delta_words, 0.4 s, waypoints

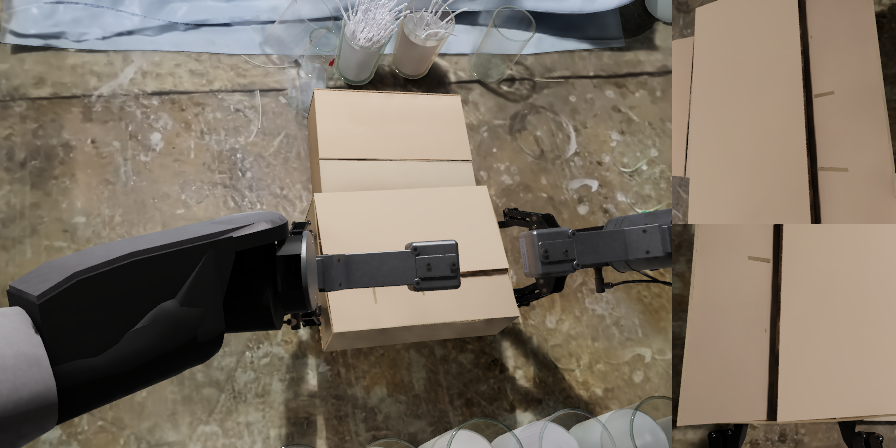R 327 724 317, -49 85 20, -14 -30 94, 70. L 97 723 283, 25 89 38, 14 36 -92, 70. Camera 859, 16 89 43, 99 -17 0

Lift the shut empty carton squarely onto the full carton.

R left 4 up 10 away 8 cw 3 tipleft 1 L right 2 up 9 away 25 cw 4 tipright 1 close 1
